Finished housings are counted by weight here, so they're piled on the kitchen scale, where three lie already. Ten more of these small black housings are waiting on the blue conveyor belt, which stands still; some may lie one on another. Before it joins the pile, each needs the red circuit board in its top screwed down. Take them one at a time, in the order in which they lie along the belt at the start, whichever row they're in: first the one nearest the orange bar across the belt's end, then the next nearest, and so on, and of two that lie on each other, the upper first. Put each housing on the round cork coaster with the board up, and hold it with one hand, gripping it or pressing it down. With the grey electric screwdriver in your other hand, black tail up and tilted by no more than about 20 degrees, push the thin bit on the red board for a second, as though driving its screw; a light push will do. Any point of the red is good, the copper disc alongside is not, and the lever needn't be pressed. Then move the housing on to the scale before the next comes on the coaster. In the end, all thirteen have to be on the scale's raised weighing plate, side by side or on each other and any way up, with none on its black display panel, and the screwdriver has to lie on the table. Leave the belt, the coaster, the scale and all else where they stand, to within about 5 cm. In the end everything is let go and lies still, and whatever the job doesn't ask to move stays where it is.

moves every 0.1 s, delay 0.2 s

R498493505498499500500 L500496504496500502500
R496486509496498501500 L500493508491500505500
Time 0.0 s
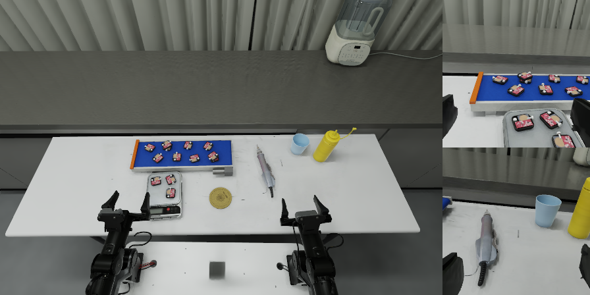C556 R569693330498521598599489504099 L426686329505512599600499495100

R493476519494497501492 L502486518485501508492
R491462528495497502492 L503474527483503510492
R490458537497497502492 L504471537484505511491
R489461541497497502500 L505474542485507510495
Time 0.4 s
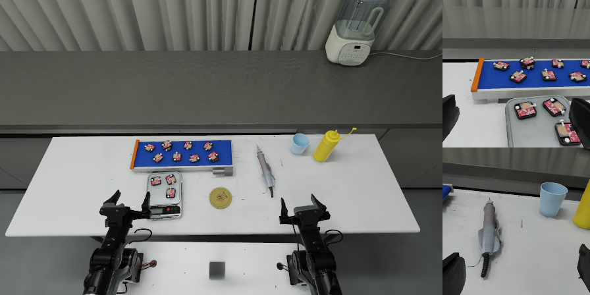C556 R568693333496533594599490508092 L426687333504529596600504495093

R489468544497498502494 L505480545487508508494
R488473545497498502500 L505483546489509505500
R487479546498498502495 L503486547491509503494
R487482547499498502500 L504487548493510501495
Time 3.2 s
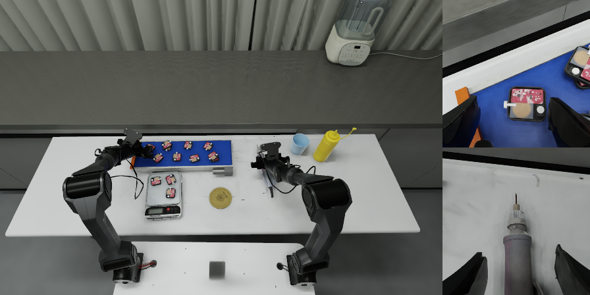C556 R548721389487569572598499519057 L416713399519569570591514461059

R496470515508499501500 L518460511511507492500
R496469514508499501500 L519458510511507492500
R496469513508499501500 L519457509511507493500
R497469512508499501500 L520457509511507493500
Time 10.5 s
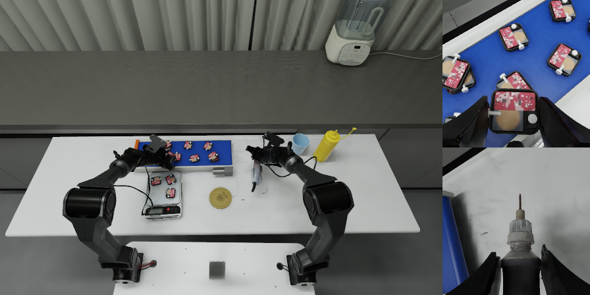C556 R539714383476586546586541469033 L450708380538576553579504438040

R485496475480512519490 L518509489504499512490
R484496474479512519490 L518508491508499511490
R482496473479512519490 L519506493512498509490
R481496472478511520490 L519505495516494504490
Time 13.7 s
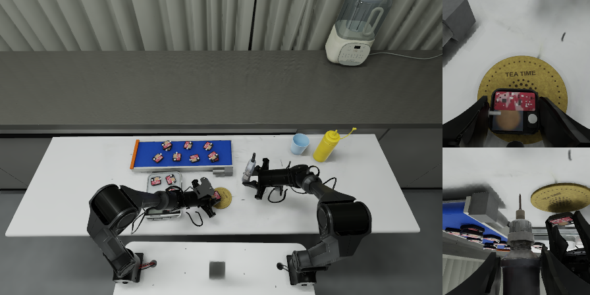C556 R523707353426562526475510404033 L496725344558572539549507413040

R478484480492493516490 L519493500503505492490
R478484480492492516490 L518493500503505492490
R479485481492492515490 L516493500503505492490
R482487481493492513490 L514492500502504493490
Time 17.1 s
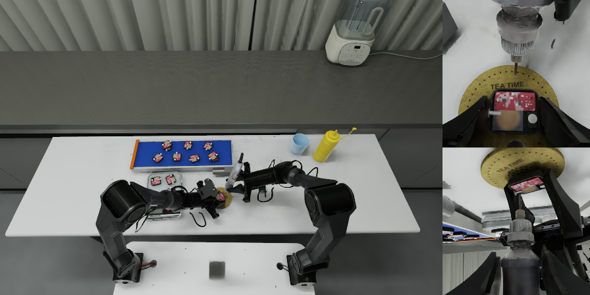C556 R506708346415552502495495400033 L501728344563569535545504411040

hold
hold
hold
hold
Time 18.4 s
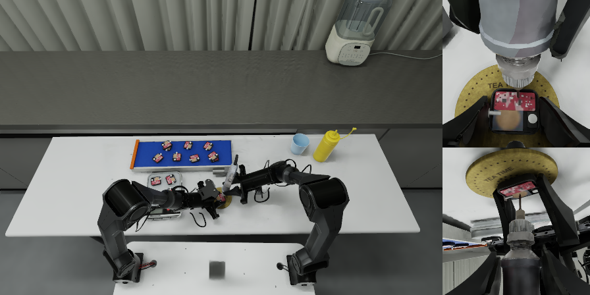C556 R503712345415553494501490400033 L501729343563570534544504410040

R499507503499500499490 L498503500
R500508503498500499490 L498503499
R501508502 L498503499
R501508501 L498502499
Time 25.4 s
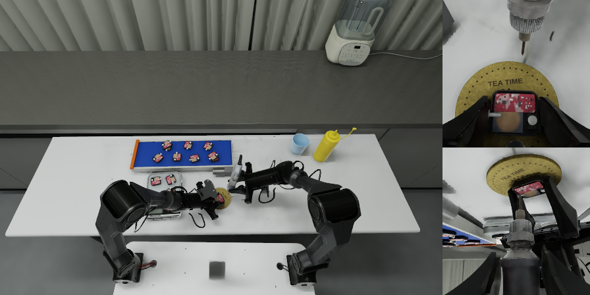C556 R511706346419558507491499400033 L498728342561572535545505411040

R509484502501505508490 L467468509505488493490
R504485503502504509490 L464470509504487493490
R499481504502502509490 L464471510504486493490
R496479504502501509490 L463472510504486493490
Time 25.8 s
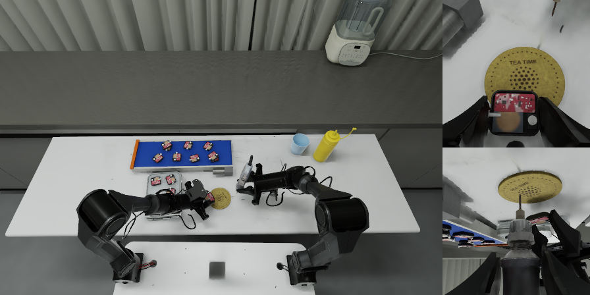C556 R518707346420558513483499401033 L486721341558570542553507416040

R493478504502500508490 L464474509504486494490
R493478503502500508490 L463476508504486494490
R492477503502500508490 L463478507504487495490
R492477503501499509490 L462480507503487495490
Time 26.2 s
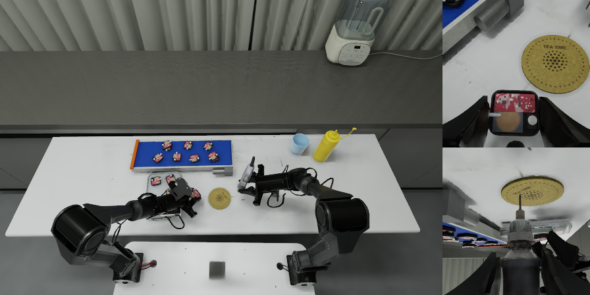C556 R519708346420558515482500402033 L473716343551569552565508425040

R492480502501499508490 L462483507503487495490
R494484501500498506490 L461486506503487495490
R496490500500499504490 L461489505503487496490
R498494500 L462490505503487495490
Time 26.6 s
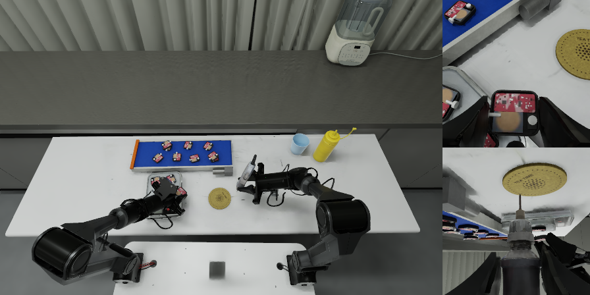C556 R517704347417553516482500402033 L458713343543568560576510435040

R499498500 L464494505503488495490
L466498504503489495490
L479497504502493495490
L485502505503493495490
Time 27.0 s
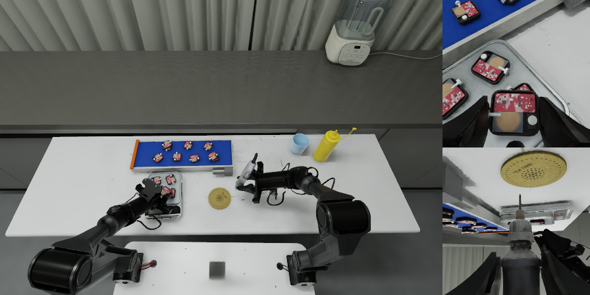C556 R516702347416552515483500402033 L444714344533567566585510448040

L488506506503493495490
L488509506503492496490
L491504508503493496490
L492501508502494495490
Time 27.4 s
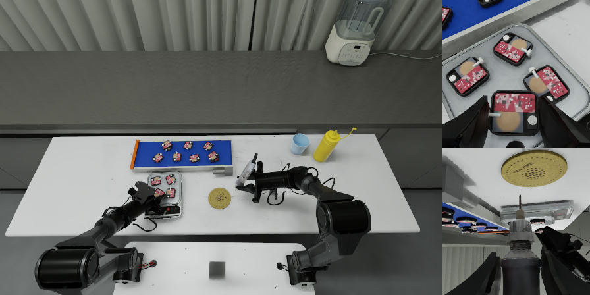C556 R516702347416551515482500402033 L439718343529568568588510453040

L493500509501494495490
L494500508501494495490
L495500508501495495490
L496497508502496495490
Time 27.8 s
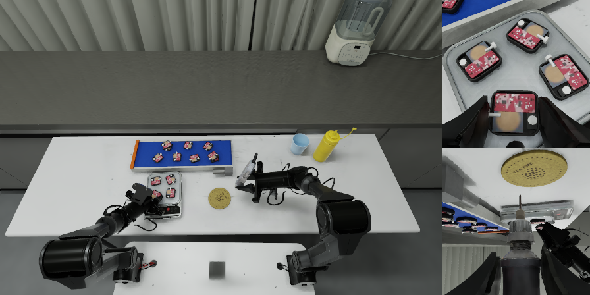C556 R516702347416551515482500402033 L436720343525569568590510457040

L499495508502497495490
L501494507503498495490
L502494507503499495490
L502494508503499495490
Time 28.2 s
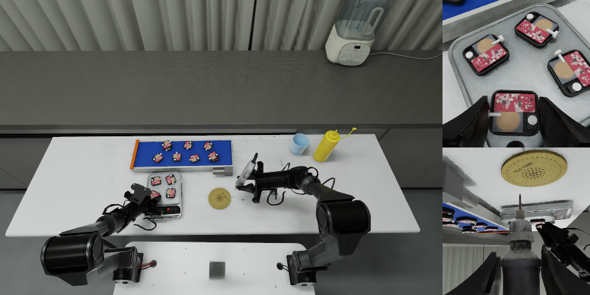C556 R516702347416551515482500402033 L435721343524570568591509459040

L503494508503499495490
L503494507503499496490
L501495506503499497490
L500499505501499498490
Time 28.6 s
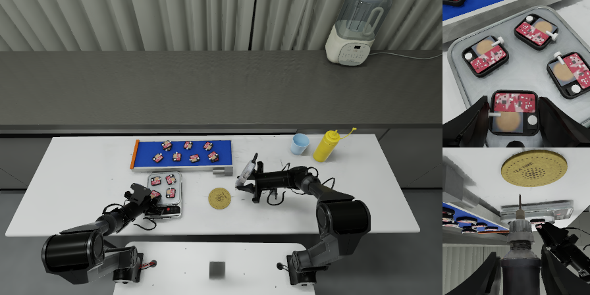C556 R516702347416551515482500402033 L435721343526569568591507459040

L499503504498499499490
L499504502
L499504501
L500505500498500501490
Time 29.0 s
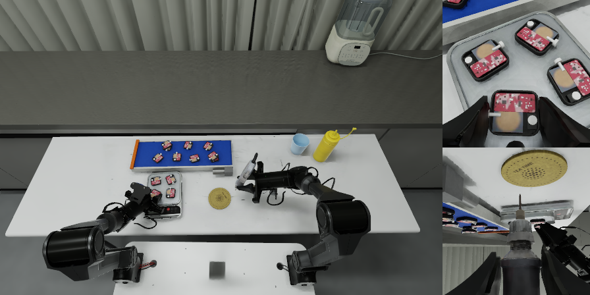C556 R516702347416551515482500402033 L435721345526568568592504460040

L500504500498500501514
L499503499498500501508
L499503498498501501506
L499503498
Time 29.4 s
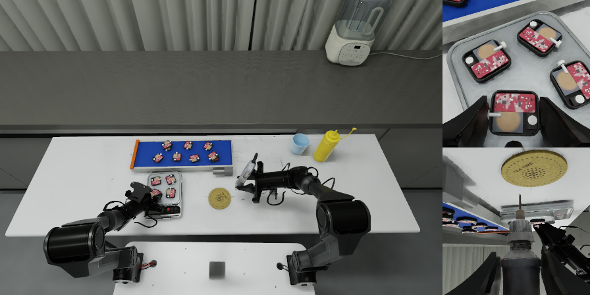C556 R516702347416551515482500402033 L435721345526568568592503461049

L499503497
L499503498
L499503498
L499503498
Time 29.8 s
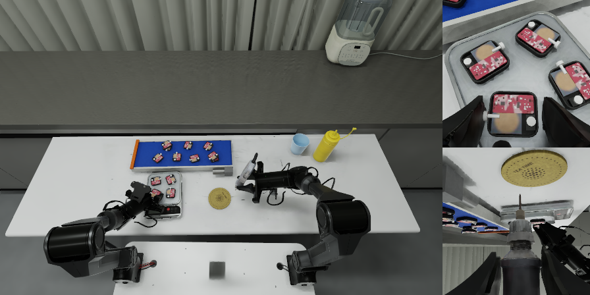C556 R516702347416551515482500402033 L436721345527569568592503460048

L498503498
L498503498
L499503498
L499502498
L499502498
L499502498
L499502498
L499502498
L499502499
L499502499
L499502499
L499502498
L499501499
L499501499
L499492499504500502500
L499483499508499502500
L499472506508501502500
L501460515508503499500
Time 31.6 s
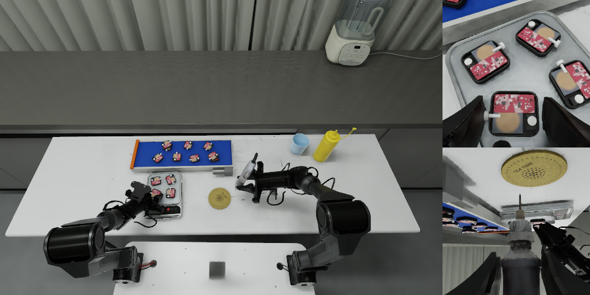C556 R516702347416551515482500402033 L434721344525569568591507460048

L503457530508506496500
L503460539508507496500
L503467545508508495500
L504473547507508494500
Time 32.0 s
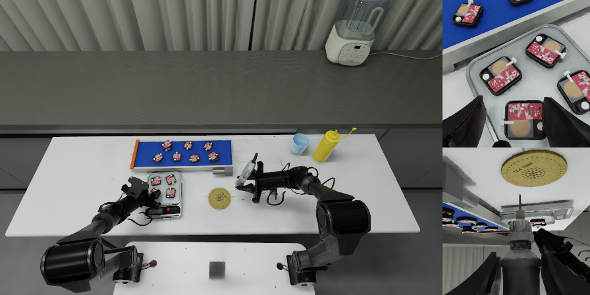C556 R516702347416551515482500402033 L432713350525567570589512456048

L504476548507508494500
L504477548507508495500
L504476548507508495500
L504476545507507495500
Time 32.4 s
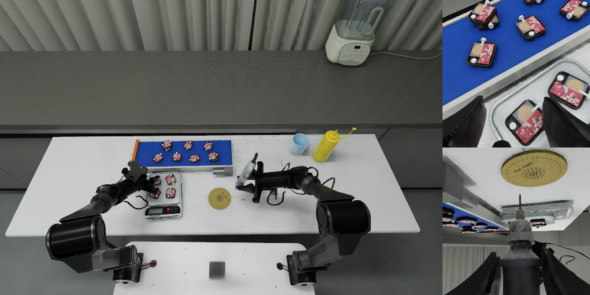C556 R516702347416551515482500402033 L431710365531566569585513449048

L505477533507505494500
L505478528507504494500
L505477526506504494500
L505476527507504495500
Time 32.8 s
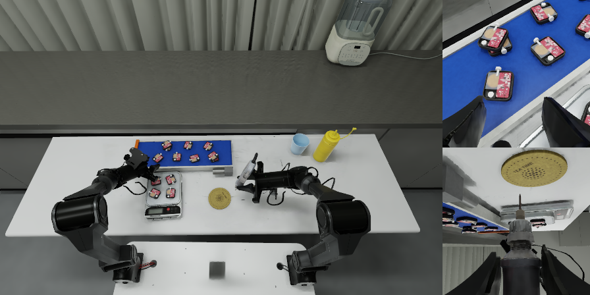C556 R516702347416551515482500402033 L431709376535565568581514444048

L505475524507504495500
L506476517506502494500
L506477515506502494500
L506478514506502494500
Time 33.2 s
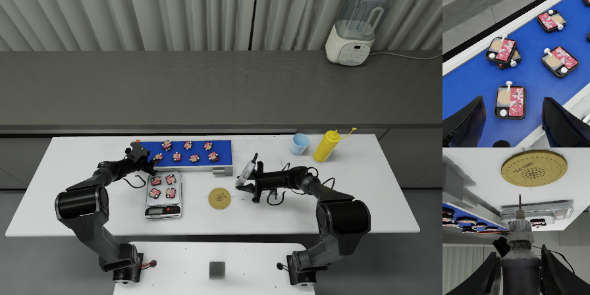C556 R516702347416551515482500402033 L430709382538564567579516440048

L506478514507502495500
L506477514507502495500
L506476514507503495500
L506475514507503495500
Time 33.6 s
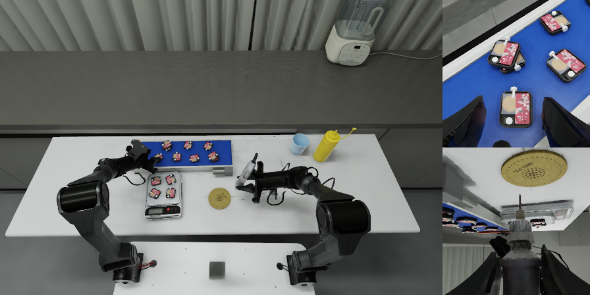C556 R516702347416551515482500402033 L430711385539564566578515439048

L506475511507502495500
L506474508507501495500
L507473506507501495500
L507473506507501495500
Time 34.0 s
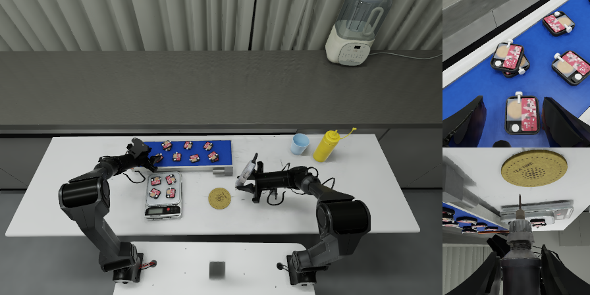C556 R516702347416551515482500402033 L430711387541564565576515437048

L507473506507500494500
L506473506507500494500
L505475505506500495500
L503480504505500497500
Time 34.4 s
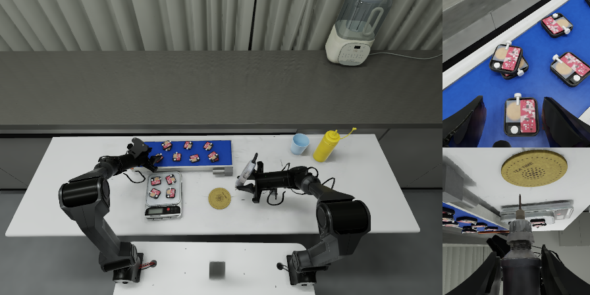C556 R516702347416551515482500402033 L431710387543562566576514437048

L502488502503499498500
L501495501
hold
hold
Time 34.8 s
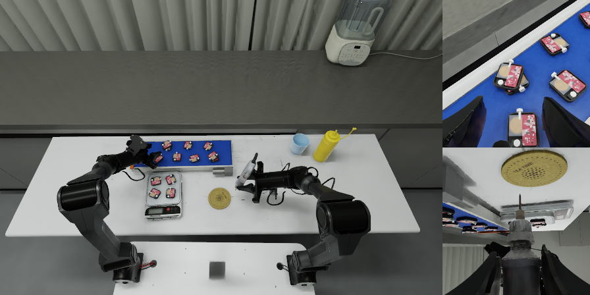C556 R516702347416551515482500402033 L431705388544558569577516438048

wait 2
L500514499496500500500
L500526498493499499500
L500536497491499498500
L499542497489498498500
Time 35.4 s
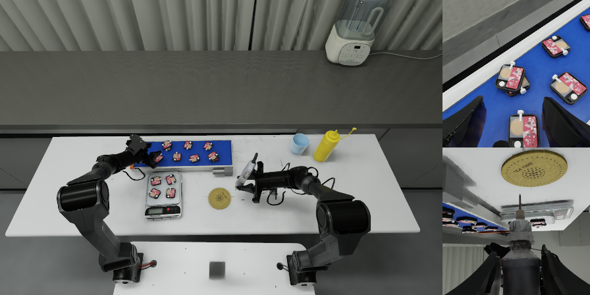C556 R516702347416551515482500402033 L431706388544558568577514438048

L500538497490498498500
L500532497492499499500
L500526497494500500500
L500523497495501500500
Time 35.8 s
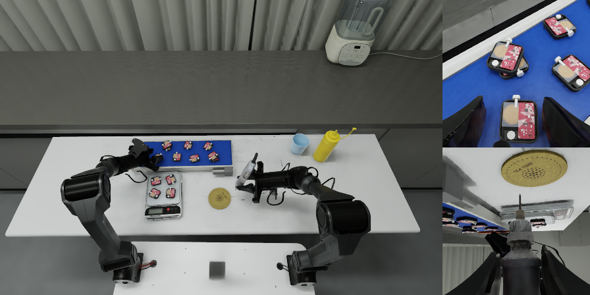C556 R516702347416551515482500402033 L431716388545563564579505439048

L501517498496501501500
L501511498498501501500
L501507499499502502477
L501506499499502502477
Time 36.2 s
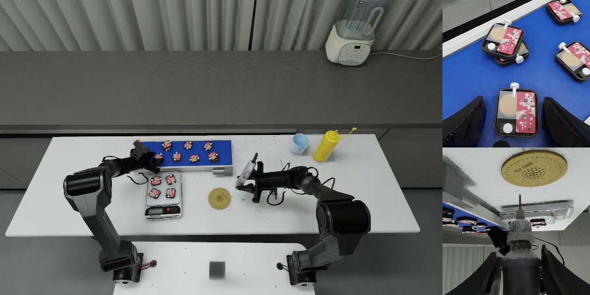C556 R516702347416551515482500402033 L431720387545565562580502439048

L501507499499502502487
L501507498499502501489
L501506498499502501489
L501506499499501501489
